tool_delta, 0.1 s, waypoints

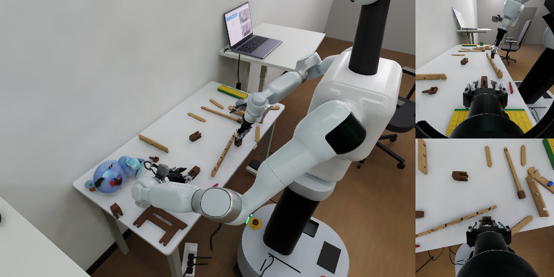R 164 927 1006, -19 96 18, 69 0 72, 30. L -86 908 773, 49 50 71, 82 0 -57, 48. Camera 962, 0 67 74, 100 0 0

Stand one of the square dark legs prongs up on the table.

R499499502500500500470 L500499500500500500499
